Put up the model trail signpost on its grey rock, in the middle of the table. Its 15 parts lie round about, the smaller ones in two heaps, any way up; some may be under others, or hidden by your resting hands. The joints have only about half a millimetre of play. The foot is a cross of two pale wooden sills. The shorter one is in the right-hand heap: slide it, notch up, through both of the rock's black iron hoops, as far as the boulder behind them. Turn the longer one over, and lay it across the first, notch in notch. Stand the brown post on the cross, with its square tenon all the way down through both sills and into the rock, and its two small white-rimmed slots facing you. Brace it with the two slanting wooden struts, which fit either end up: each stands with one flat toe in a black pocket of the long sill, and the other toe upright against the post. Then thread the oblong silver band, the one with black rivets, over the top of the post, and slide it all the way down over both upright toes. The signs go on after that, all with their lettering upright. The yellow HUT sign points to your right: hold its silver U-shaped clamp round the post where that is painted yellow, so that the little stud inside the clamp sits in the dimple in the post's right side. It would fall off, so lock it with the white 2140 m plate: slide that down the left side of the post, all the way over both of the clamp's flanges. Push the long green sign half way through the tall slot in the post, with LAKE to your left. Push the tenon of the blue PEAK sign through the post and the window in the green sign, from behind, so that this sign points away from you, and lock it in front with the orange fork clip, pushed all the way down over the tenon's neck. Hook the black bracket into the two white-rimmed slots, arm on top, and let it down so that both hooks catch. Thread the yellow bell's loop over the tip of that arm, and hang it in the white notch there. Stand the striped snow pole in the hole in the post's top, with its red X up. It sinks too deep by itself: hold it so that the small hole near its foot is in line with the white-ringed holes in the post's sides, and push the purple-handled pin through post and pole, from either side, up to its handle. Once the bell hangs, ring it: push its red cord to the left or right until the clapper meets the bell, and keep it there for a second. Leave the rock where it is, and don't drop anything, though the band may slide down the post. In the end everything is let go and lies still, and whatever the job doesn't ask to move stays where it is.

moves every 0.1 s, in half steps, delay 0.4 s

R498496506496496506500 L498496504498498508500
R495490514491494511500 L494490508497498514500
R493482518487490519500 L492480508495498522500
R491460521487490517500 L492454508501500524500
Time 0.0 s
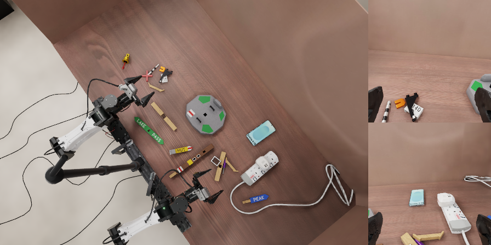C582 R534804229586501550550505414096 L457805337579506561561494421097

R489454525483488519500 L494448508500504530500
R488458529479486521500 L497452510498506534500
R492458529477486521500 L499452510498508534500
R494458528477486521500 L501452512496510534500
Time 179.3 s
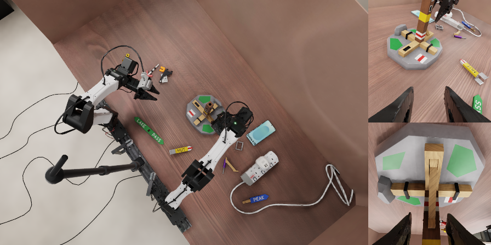C582 R536827299468588535426500433033 L468815324586537464471475407033

R553504411487502485500
R551506407485500485500
R549506403483500485500
R545506401481498485500
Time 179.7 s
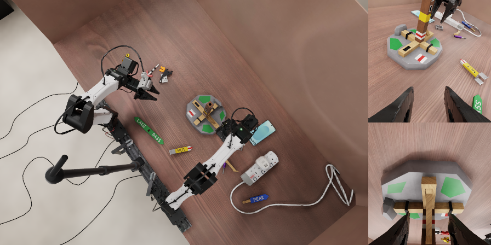C582 R543829290472591531425499434038 L468815324586537464471475407033

R542504399481498485500
R540502396481498487500
R536502392481498487500
R532502392481498489500
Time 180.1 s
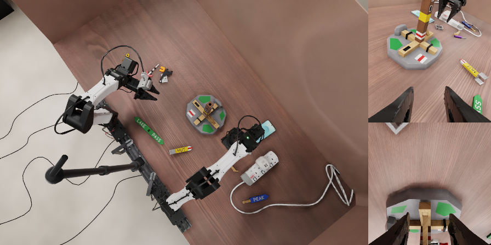C582 R550831278476594525425499434038 L468815324586537464471475407033

R528502394479498489500
R522502401479498491500
R517502411482498493500
R512504423486498495500
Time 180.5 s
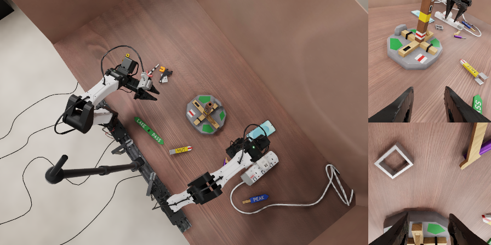C582 R556833265480597517425497434038 L468815324586537464471475407033

R506506434488498495500
R503506442488498495500
R503502454492500494500
R504502462494500494500
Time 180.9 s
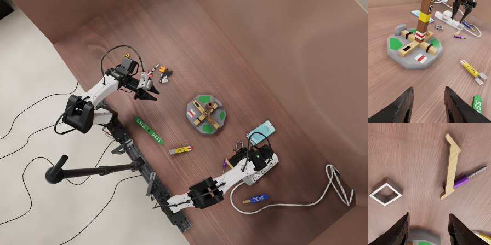C582 R560834253483598510426494434038 L468815324586537464471475407033

R506504466494500494500
R504506466494502496500
R504508466494502496500
R504510464494502496500
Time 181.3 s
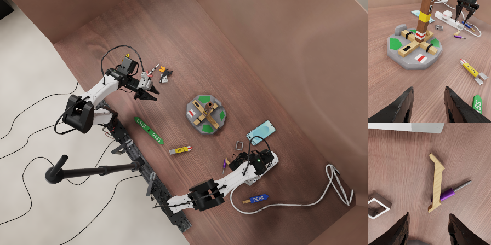C582 R560836247482598505427490433038 L468815324586537464471475407033

R504510466494502496500
R502504470494502496500
R503502474496502496500
R501500478496504496500
